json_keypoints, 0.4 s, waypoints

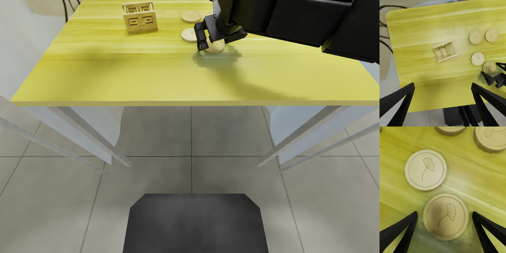R 690 -51 15, 46 21 -87, 41 -91 0, 96. L 741 221 272, 31 -5 -95, -13 -99 1, 99. Base. Camera 217 25 310, 49 0 -87, 0 -100 0
{"right": {"points": [635.8, -75.5, 118.8, 666.6, 2.0, 14.9, 714.2, -103.6, 14.8]}, "left": {"points": [703.3, 227.0, 385.5, 733.0, 162.3, 272.0, 748.6, 280.4, 271.3]}, "base": [0.0, 0.0, 0.000]}

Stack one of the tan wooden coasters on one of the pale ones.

{"right": {"points": [635.9, -74.7, 114.9, 667.8, 1.5, 10.7, 714.7, -102.9, 11.6]}, "left": {"points": [703.3, 227.0, 385.5, 733.0, 162.1, 272.1, 748.6, 280.3, 271.2]}, "base": [0.0, 0.0, 0.001]}
